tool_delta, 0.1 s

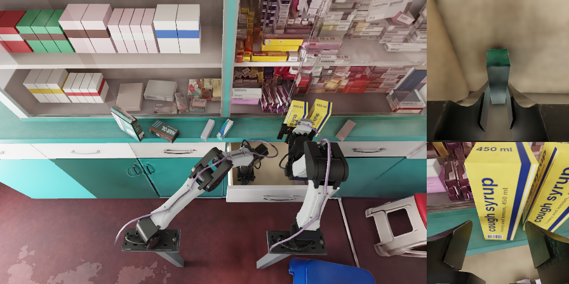R 349 893 627, 19 3 98, 98 0 -19, 87. L 140 1135 466, -2 100 8, 100 2 1, 25. Camera 1185, -1 85 53, 100 1 0

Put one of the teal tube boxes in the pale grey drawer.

R496501513499500500501 L494496507500497501496
